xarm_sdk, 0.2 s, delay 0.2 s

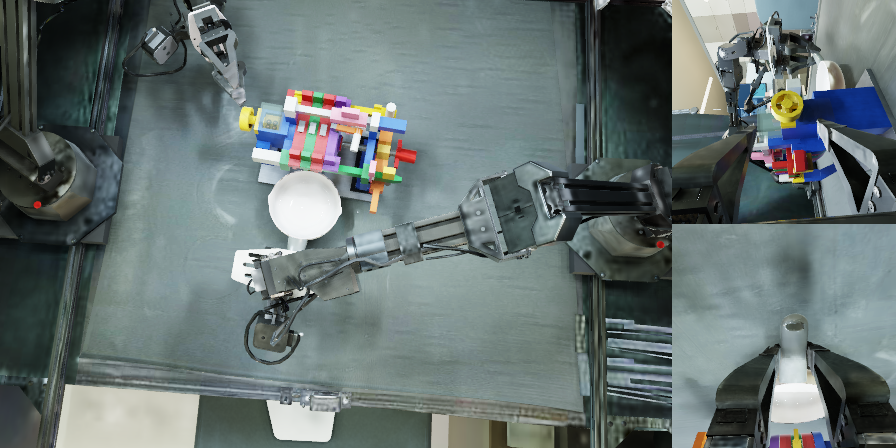R -115 69 46, 19 0 -98, 12 99 2, 22. L 142 169 130, -92 -40 -1, 2 -1 -100, 54. Camera -272 -11 1031, 23 1 -97, 7 -100 0
right.set_servo_cartesian([-114.5, 68.7, 45.7, 178.6, 11.1, 173.0])
right.set_gripper_position(295)
left.set_servo_cartesian([141.5, 168.8, 129.6, -90.6, 1.2, 113.5])
left.set_gripper_position(727)

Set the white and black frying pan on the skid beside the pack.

right.set_servo_cartesian([-101.3, 65.5, 43.9, 178.9, 11.2, 172.9])
right.set_gripper_position(0)
left.set_servo_cartesian([141.6, 168.7, 129.4, -90.6, 1.2, 113.5])
left.set_gripper_position(736)
